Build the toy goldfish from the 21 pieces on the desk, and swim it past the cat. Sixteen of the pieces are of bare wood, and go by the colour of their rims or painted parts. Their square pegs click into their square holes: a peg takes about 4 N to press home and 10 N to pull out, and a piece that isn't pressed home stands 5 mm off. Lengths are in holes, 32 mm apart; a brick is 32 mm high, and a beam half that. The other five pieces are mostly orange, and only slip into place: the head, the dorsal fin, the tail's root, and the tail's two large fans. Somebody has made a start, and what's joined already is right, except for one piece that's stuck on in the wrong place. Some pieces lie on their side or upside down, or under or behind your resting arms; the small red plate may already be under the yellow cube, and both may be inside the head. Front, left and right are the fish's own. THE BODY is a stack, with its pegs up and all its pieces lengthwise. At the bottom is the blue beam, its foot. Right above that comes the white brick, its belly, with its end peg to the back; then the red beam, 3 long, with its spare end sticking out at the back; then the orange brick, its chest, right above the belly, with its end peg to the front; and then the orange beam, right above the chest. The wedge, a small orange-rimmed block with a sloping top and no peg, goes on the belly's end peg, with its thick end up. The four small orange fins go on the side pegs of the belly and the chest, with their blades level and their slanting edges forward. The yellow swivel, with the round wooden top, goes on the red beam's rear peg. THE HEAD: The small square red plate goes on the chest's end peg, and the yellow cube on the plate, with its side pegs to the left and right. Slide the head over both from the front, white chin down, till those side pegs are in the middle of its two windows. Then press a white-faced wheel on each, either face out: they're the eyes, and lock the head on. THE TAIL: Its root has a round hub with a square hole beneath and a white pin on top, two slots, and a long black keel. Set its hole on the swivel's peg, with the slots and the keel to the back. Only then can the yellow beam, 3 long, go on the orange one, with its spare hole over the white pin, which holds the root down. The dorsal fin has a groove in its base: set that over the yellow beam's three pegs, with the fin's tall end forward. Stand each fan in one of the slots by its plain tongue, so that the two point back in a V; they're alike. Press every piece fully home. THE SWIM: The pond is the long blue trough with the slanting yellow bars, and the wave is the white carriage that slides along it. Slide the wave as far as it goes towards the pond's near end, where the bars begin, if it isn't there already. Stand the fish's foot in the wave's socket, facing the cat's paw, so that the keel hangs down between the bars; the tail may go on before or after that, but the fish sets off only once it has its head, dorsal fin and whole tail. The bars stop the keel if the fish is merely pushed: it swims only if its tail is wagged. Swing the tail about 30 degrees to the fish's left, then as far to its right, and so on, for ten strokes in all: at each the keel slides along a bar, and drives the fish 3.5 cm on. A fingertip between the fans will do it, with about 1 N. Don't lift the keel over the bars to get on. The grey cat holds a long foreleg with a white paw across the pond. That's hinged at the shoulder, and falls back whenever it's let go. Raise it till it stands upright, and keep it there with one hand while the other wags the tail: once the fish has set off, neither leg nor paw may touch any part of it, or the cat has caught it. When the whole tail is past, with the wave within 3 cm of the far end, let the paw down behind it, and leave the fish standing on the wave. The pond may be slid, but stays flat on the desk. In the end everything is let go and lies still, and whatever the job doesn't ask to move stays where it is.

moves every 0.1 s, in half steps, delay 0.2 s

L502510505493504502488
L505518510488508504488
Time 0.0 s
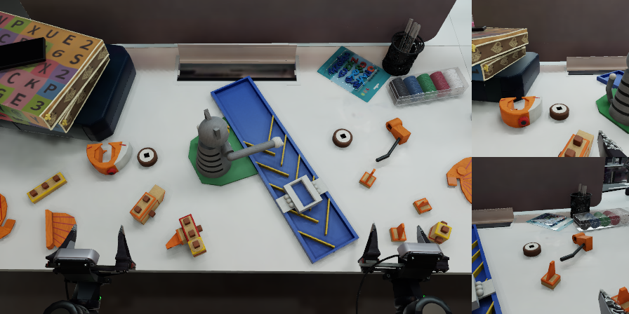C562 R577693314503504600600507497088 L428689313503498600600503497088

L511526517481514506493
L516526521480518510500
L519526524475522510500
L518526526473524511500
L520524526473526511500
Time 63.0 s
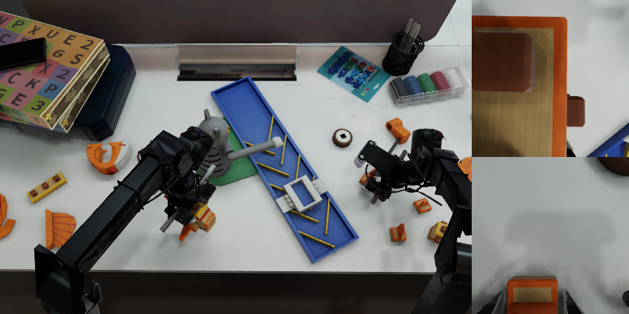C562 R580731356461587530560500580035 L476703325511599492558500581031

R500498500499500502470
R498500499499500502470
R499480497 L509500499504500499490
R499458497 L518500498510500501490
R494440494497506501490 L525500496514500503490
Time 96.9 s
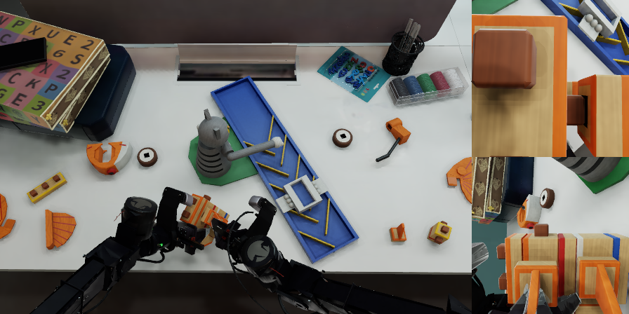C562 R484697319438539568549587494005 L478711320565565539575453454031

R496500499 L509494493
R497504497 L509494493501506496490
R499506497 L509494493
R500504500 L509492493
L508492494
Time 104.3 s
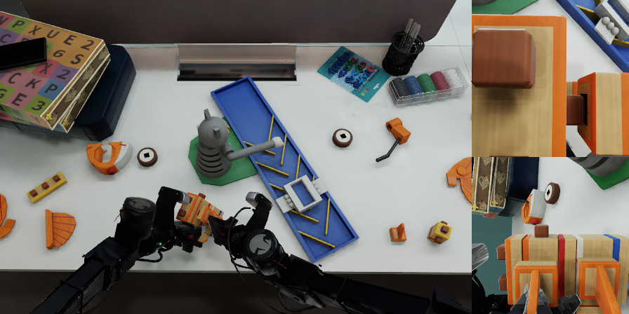C562 R482698321433537565546589497005 L475712321560568542579456458031

R499506502 L530482481498516489490
R497506503 L530482481500516487490
R494506504 L530482481500516487490
R492508506 L530482481500516487490
R490508505 L533480480500518487490
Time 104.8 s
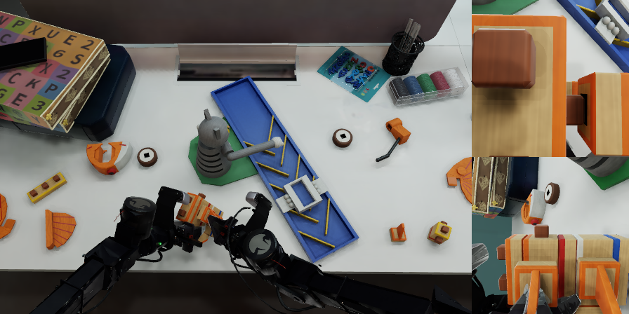C562 R482698321434537565546589497005 L475713321560568542579456458031

R492506504 L533480478498518487490
R495506502 L537478475499520485490
R497506501 L538478476499520485490
R497504501 L539478474499520485490
R497504501 L539478474499520485490
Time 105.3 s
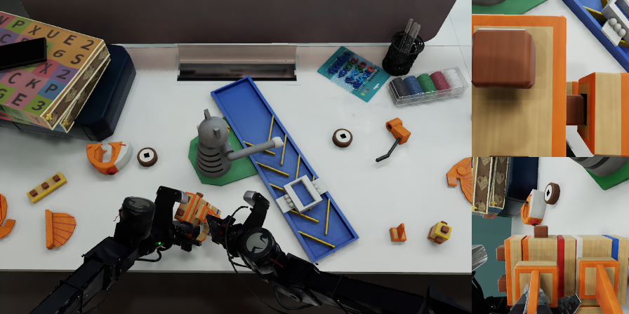C562 R481699322434537565546589496005 L474713322558569543581457460031

R497506501 L538478476499520485490
R497506501 L538478476499520485490
R496504499 L539478474499522485490
R496504499 L539478474499522485490
R497506501 L539478474499522485490
R497506501 L539478474499522485490
R497504501 L539478474499522485490
R497504501 L538478476499522485490
R500502500 L539478474499522485490
R504498499500494500495 L539478474499522485490
R505496498 L539478474499522485490
R505498498 L538478476499520485490
L534480476500518487490
R501504498 L533482478500518487490
R498506499 L531482477500518487490
R496506501 L531482477500518487490
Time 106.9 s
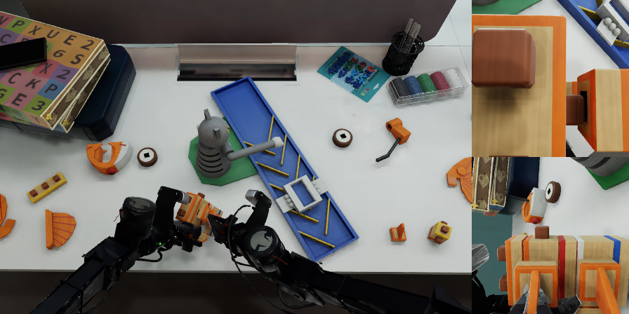C562 R482698322432537564546589497005 L475713321560568543580456458031

R496508501 L531482477498518487490
R493506502 L533480480500518487490
R493504502 L533480478500518487490
R491500501 L533480478500518487490
R492504497 L536480477498520487490
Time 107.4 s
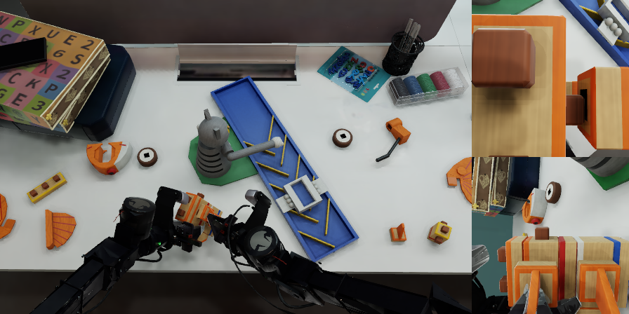C562 R482699322432536564545589497005 L474713321559568543580456459031

R492508493 L536480477498520487490
R495510496 L536478477498520487490
R500512500 L538476477501520485490
R499506504 L538476477501520485490
R498504506 L538476477501520485490
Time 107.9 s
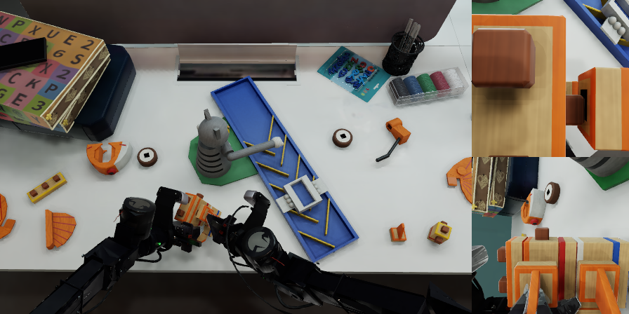C562 R482699322433536565546589497005 L474713321559569543581457460031

R496504501 L538476477501520485490
R493504495 L538476477501520485490
R494504500 L540476478501520485490
R491506501 L540476478501520485490
R489506502 L540476478501522485490
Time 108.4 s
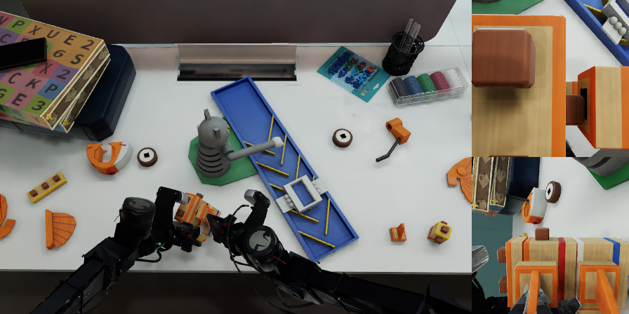C562 R481699322432536564545589498005 L474713322558569543581457460031

R488508504 L540474476500522483490
R490506503 L544474473500524483490
R492506499 L546472472500524483490
R494506498 L548472473500526483490
R494504498 L548472473500526481490
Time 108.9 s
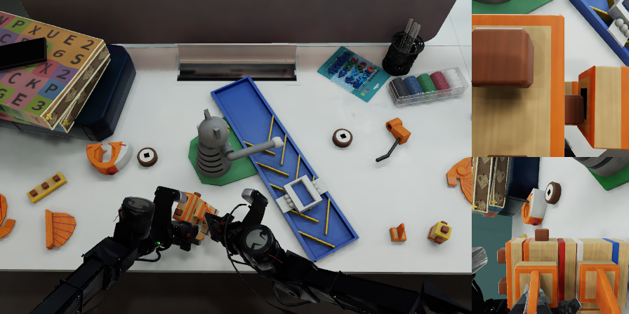C562 R480699323432536564545589497005 L473714322557570544582458461031

R494504498 L548472473502526482490
R494504498 L549472471502526482490
R494504498 L548472473502526482490
R494506498 L548472473500526481490
R494506498 L549472471500526481490
R494504498 L549472471500526481490
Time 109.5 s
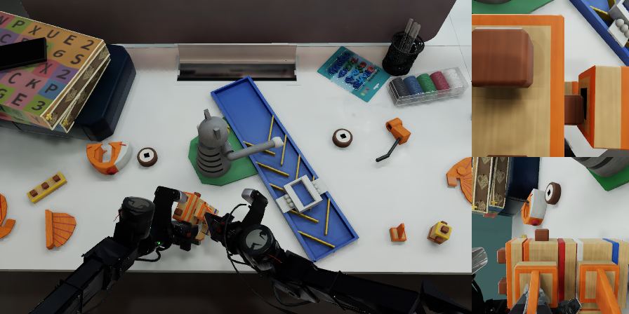C562 R480700323433536564545589497005 L473714322556570544582458462031

R494504498 L549472471500526481490
R494506498 L549472471500526481490
R494506498 L549472471500526481490
R496504499497496501495 L549472471500526481490
R497504501497494503495 L549472471500526481490
R496506499497494501495 L549472471500526481490
R496506494 L549472471500526481490
R498506495 L549472471500526481490
R496506494 L549472471500526481490
R496508494 L549472471500526481490
R496508492 L549472471500526481490
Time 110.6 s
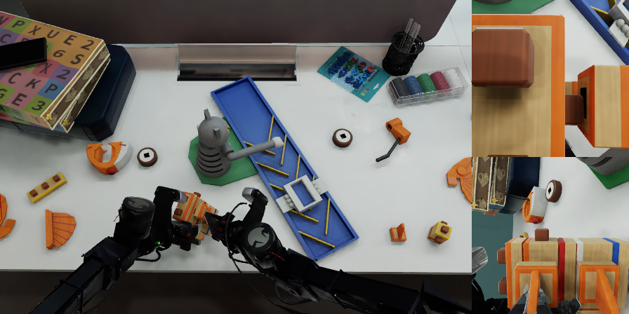C562 R480700323431536563545589498005 L473714322556570544582458462031

R498508495 L549472471500526481490
R497510497 L549472471500526481490
R496506499 L549472471500526481490
R496504499 L549472471500526481490
R495506496 L549472471500526481490
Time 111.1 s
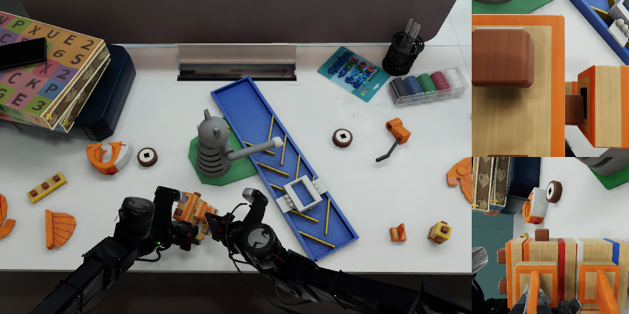C562 R480700323431536563544590498005 L473714322556570544582458462031

R494506492 L549472471500526481490
R494506494 L549472471500526481490
R495508496 L549472471500526481490
R492508497 L546472472500526481490
R490508499 L546472472500526481490
R487510500 L549472471500526481490
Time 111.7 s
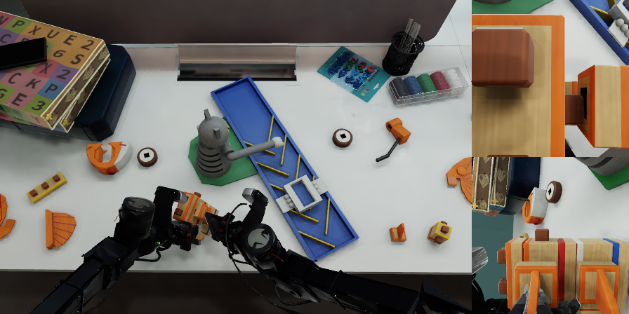C562 R480700323431536564544590498005 L473714322556570544582458462031

R487512502 L549472471500526481490
R487510500 L551470469500528481490
R491508497 L554470466501530479490
R493508495 L557470465501530479490
R493508495 L557470465501530479490
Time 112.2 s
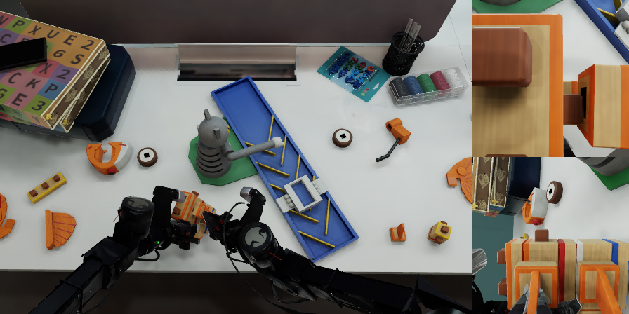C562 R479700324431535564544590498005 L472714323555570545584459463031

R493508495 L556470467501530479490
R493508495 L556470467501530479490
R493508495 L556468467501530479490
R493508495 L556470467501530479490
R493508495 L556470467501530479490
R493508495 L556470467501530479490
R493508495 L556468467501530479490
R493508495 L556468467501530479490
R493508495 L556470467501530479490
R498504493499500497495 L556470467501530479490
R504500489498504495495 L556468467501530479490
R509496486498506493495 L556470467501530479490
R510494484498506495495 L552472468500528481490
R509494486498506495495 L544472471500526483490
R509492486499506496495 L538476476501522485490
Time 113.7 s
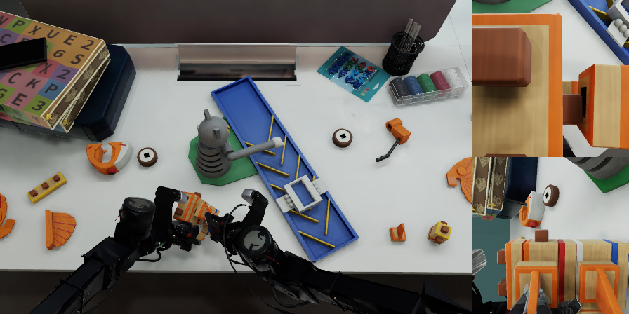C562 R481699323434537566547588496005 L473714322557569544582458461031

R511492487499508496495 L533478478500520487490
R513490488499508496495 L528482482501516490490
R513490488499508496495 L522484485501514492490
R514490490499508496495 L517488489502510494490
R512494490499502497495 L513490494501506496490
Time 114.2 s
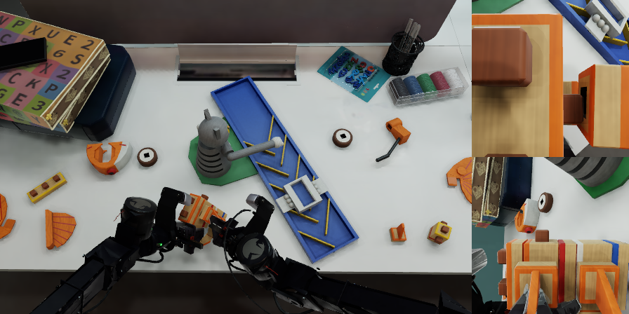C562 R484697320441540570550586494005 L477712320563566540577453456031

R510498491496496501495 L508492496
R505500493497496503495 L503496499
R500504494
R501504496
R501504496
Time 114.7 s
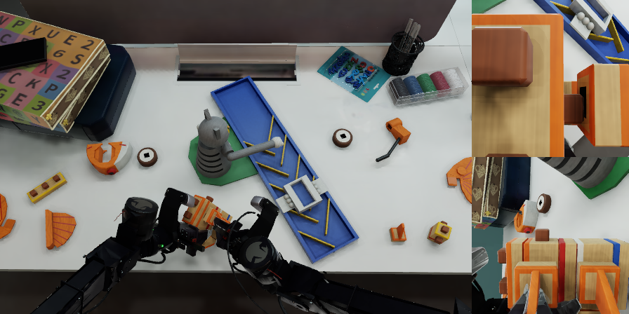C562 R486695319442541570551586492005 L479710318567564537573451452031

R501504498
R501504498
R499504497
R501504498
hold
hold
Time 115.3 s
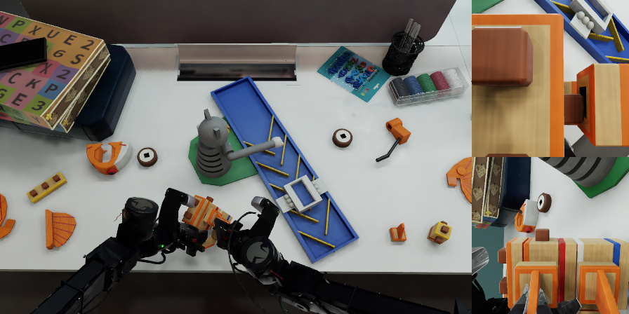C562 R486696319441541570550586492005 L479710318567564537573451452031

L499500504
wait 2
R504500495
R509496493
R508496494 L497500503
R503496497 L494502506
L491504507501496504490
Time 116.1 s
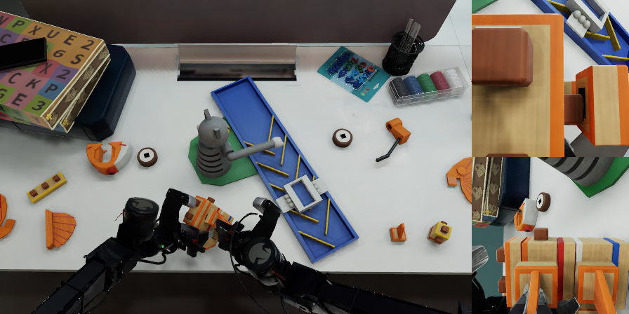C562 R487695318441541570550586492005 L480710318568564536572450451031

L491504507501496504490
L492506506
L492508504
L492506504
L492506504
R502496501 L493506502
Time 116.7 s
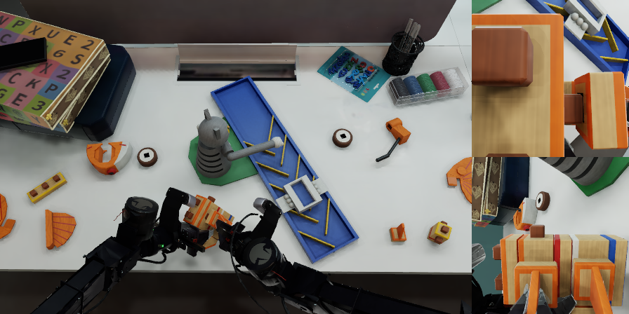C562 R487696317441542569551586492005 L480709318569563536571450451031

R502494501 L495506502
R501494503 L496506501
R501496503 L496506501
L498504499
R501498503
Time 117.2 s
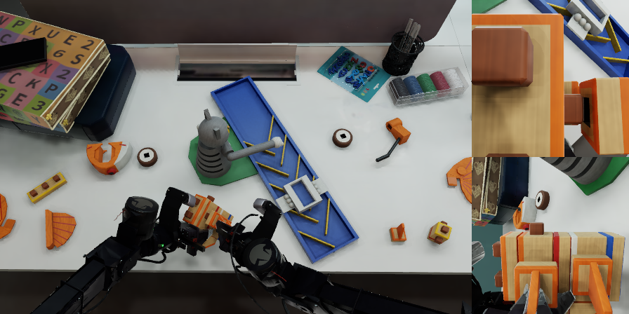C562 R487696317441542569551586492005 L480710319568564537572451451031

hold
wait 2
R497496501
R497496503500502500495
R497496503
hold
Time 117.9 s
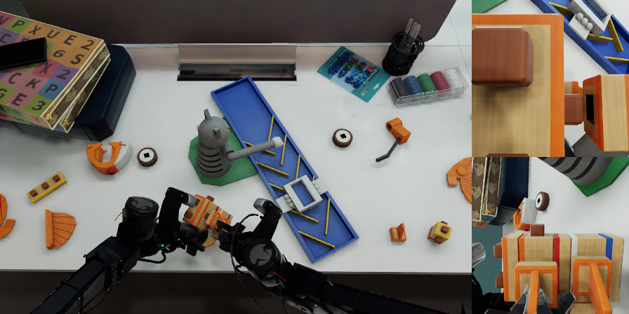C562 R487695317441541570551586492005 L479710319567564537573452451031

R498506499
R499506497
R499504497
hold
hold
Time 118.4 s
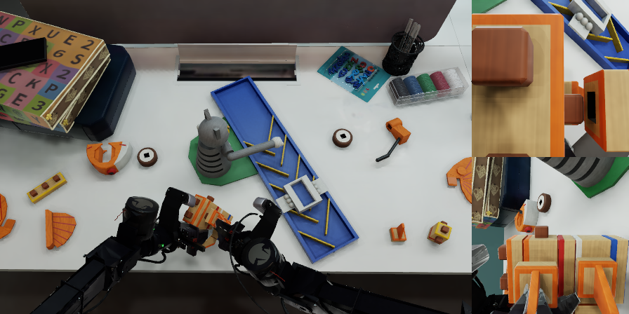C562 R487695318442541570550586492005 L480710319567564537573452451031

hold
R499502502
R497504501
R497502503
R497500503
R498498506
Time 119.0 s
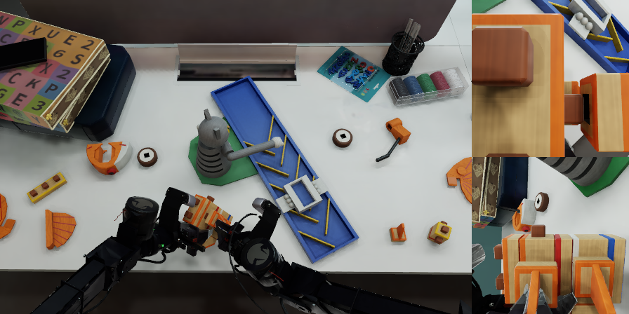C562 R487696318442542570551585491005 L480710318567564537573452451031

R500498506
R497494503
R492494499
R493498495
R496504494
